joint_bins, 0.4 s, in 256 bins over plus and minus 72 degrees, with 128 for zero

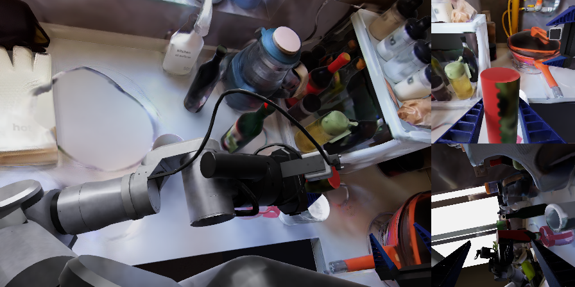R joints 50 -45 -28 -117 -159 59 -100, 236 -303 258, 78 62 -6, -14 9 -99, 96. L joints -21 32 -38 -135 42 42 96, 296 -119 236, 34 -91 -23, -94 -34 0, 48. Camera 63 243 709, 44 -25 -86, 19 -91 36

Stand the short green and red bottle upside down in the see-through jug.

128 128 128 128 128 128 128 238 134 133 123 134 132 115 138 11
